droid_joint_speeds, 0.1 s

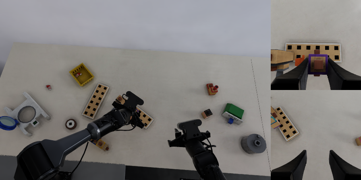R joints 23 56 -28 -6 28 9, 238 -227 160, 59 17 -79, 28 -96 0, 44. L joints -47 105 -71 13 33 -21, 314 -17 122, 39 -26 -88, -59 -81 -2, 31. Camera 71 -36 966, 39 2 -92, 6 -100 0

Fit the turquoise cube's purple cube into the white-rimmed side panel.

[0.00, 0.00, 0.00, 0.00, 0.00, 0.00, 0.55, 0.02, 0.03, 0.07, 0.01, -0.12, -0.02, 1.00]
